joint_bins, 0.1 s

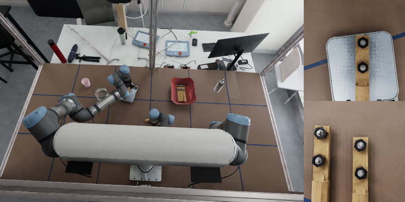R joints 20 -51 96 -93 102 148, 325 -46 48, 1 0 -100, -95 -31 0, 43. L joints -52 -141 -63 -100 -124 149, 680 210 103, 0 0 -100, 33 94 0, 42. Camera -155 -25 1609, 42 0 -91, 4 -100 2

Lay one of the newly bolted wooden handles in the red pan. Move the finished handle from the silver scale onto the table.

128 128 127 129 128 128 121 130 127 133 122 129 127 122
